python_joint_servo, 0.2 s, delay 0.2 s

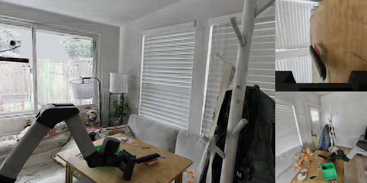R joints -11 124 59 46 -6 85, 550 -39 43, 94 -6 -34, -34 -2 -94, 34. Camera -14 -719 502, 65 75 -12, 76 -65 5
arm.servo_j([-0.185, 2.172, 1.027, 0.798, -0.111, 1.488])
arm.gripper.move(0.034)

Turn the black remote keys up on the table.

arm.servo_j([-0.187, 2.185, 1.037, 0.789, -0.104, 1.496])
